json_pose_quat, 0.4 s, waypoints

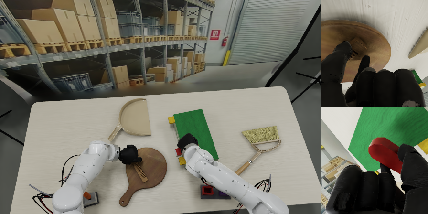R 490 -108 175, 0 -3 -100, -98 -18 0, 31, tips 12 -114 205, 14 -158 198, -3 -123 128, 10 -123 116, 29 -121 107. L 486 183 43, -23 -8 -97, 46 -89 -3, 33, tips -6 124 221, -6 163 205, -14 122 126, 0 125 114, 14 123 106. Camera 61 51 1369, 49 -2 -87, -7 -100 -1
{"right": {"position": [0.490, -0.108, 0.175], "rotation": [0.010, 0.769, -0.639, 0.011], "gripper": 0.031, "thumb": [0.012, -0.114, 0.205], "index": [0.014, -0.158, 0.198], "middle": [-0.003, -0.123, 0.128], "ring": [0.010, -0.123, 0.116], "little": [0.029, -0.121, 0.107]}, "left": {"position": [0.486, 0.183, 0.043], "rotation": [0.012, 0.964, 0.236, -0.123], "gripper": 0.033, "thumb": [-0.006, 0.124, 0.221], "index": [-0.006, 0.163, 0.205], "middle": [-0.014, 0.122, 0.126], "ring": [0.000, 0.125, 0.114], "little": [0.014, 0.123, 0.106]}}

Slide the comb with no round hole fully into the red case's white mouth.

{"right": {"gripper": 0.000}, "left": {"position": [0.487, 0.183, 0.028], "rotation": [0.013, 0.964, 0.237, -0.123]}}
